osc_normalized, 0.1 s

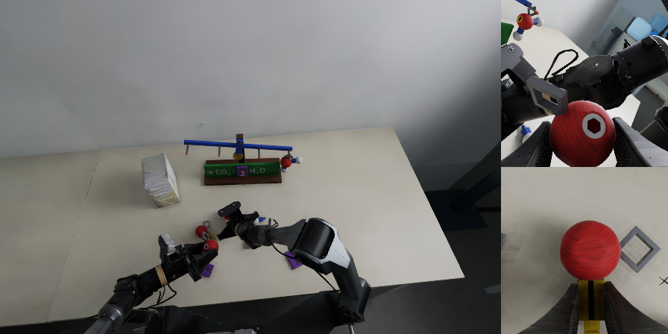R 316 31 32, 55 28 -79, 46 -89 1, 19. L 161 94 214, 45 -88 -18, -68 -47 57, 45. Camera -87 -25 983, 56 -3 -83, -9 -100 -3

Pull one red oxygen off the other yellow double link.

[-0.001, 0.002, -0.013, 0.000, 0.000, 0.000, 1.00, 0.000, 0.000, 0.000, -0.002, 0.005, 0.001, 1.00]
